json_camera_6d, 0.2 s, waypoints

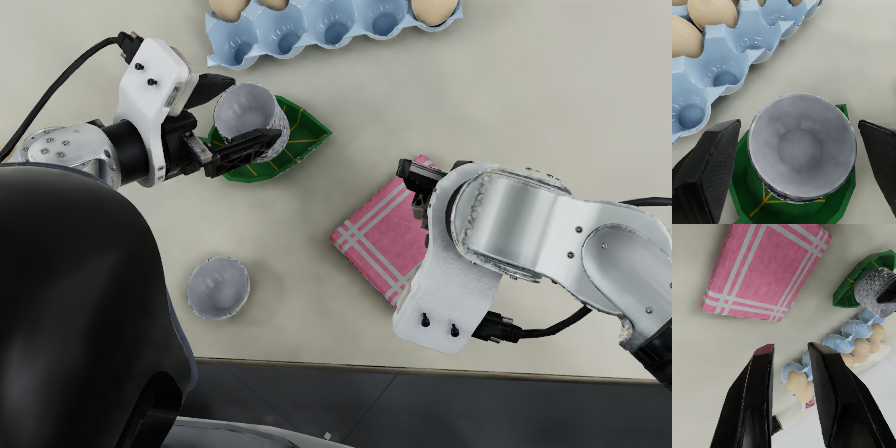R 75 -14 680, -16 -7 98, -92 -34 -17, 19. L -75 -97 803, 78 -37 51, 61 65 -45, 68. Camera 727, -24 -38 -89
{"right": {"position": [0.075, -0.014, 0.680], "rotation": [-0.349, 0.937, 0.015, -0.924, -0.341, -0.175], "gripper": 0.019}, "left": {"position": [-0.075, -0.097, 0.803], "rotation": [0.166, -0.664, -0.729, 0.607, 0.652, -0.455], "gripper": 0.068}}

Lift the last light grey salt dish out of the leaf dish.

{"right": {"position": [0.075, -0.014, 0.680], "rotation": [-0.348, 0.937, 0.015, -0.924, -0.341, -0.175], "gripper": 0.020}, "left": {"position": [-0.078, -0.099, 0.792], "rotation": [0.170, -0.666, -0.727, 0.607, 0.652, -0.455], "gripper": 0.068}}
